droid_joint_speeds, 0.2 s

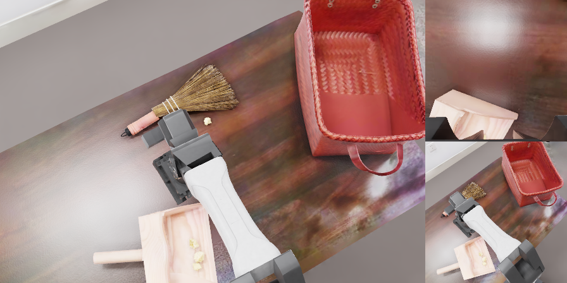R joints -20 106 88 -61 -10 -6, 334 -95 101, 24 9 -97, -21 -97 -15, 40. Camera 162 14 1005, 23 -24 -94, -72 -69 0

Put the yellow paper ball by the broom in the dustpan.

[-0.16, 0.65, 0.93, -0.19, 0.12, -0.38, 0.46]
